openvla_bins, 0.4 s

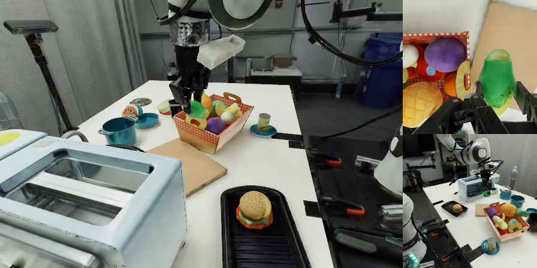R -24 -76 608, 1 77 63, -58 52 -63, 42. Camera 431, -4 -87 -49

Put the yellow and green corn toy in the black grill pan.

144 147 99 125 137 127 6
